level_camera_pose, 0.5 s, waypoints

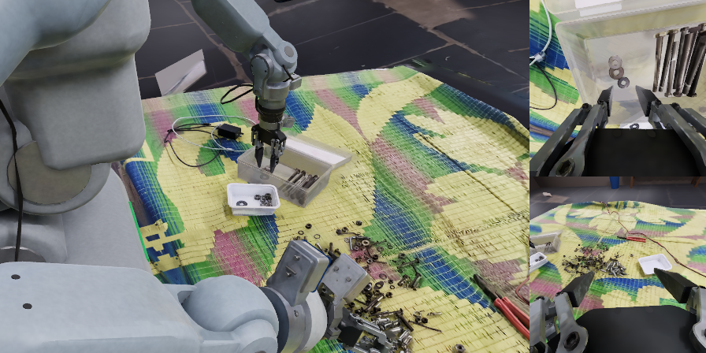R 142 575 470, 61 59 53, 65 2 -76, 101. L -1 759 1090, -8 100 0, 77 6 -63, 39. Camera 809, 0 59 81, 100 0 0
R535644367561559553565502424101 L500690522492600500577506437039

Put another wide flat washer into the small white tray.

L499696523492600499579506438040
